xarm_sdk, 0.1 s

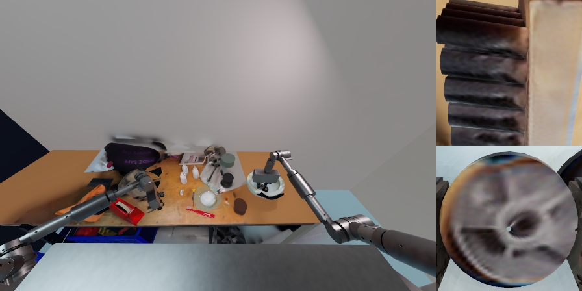R 565 -308 65, 0 0 -100, -4 -100 0, 36. L 459 382 24, 1 0 -100, -86 -52 -1, 65. Base. Camera 83 -2 832, 77 0 -64, 0 -100 1
right.set_servo_cartesian([564.7, -308.5, 65.3, -180.0, 0.1, -2.4])
right.set_gripper_position(394)
left.set_servo_cartesian([458.6, 382.4, 24.1, -179.7, -0.3, -58.9])
left.set_gripper_position(704)
base.move(0.0, 0.0, 0.0)

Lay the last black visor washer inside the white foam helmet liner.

right.set_servo_cartesian([563.2, -309.3, 55.7, -180.0, 0.4, -2.4])
right.set_gripper_position(258)
left.set_servo_cartesian([458.3, 382.4, 16.1, -179.6, -0.3, -58.9])
left.set_gripper_position(696)
base.move(-0.1, 0.1, 0.0)
